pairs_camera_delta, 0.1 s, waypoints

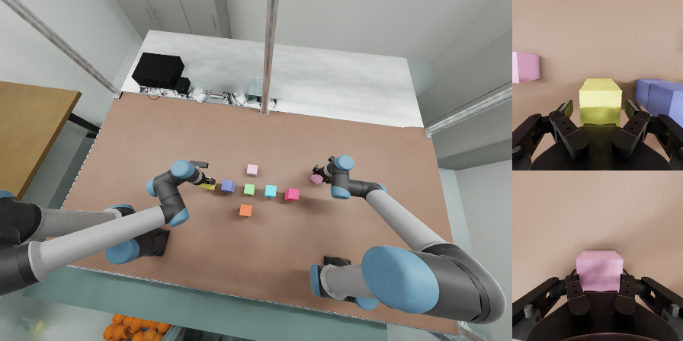R 399 42 939, 0 27 96, 71 68 -19, 51. L -301 70 866, -1 27 96, 99 13 -3, 85. Camera 959, 0 -27 -96

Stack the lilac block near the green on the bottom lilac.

R: position x=+0 y=-7 z=-22 rotation rx=+0.2 ry=+0.1 rz=+0.1 grip=-40 | L: position x=+1 y=-7 z=-21 rotation rx=-0.2 ry=+0.3 rz=-0.3 grip=+1
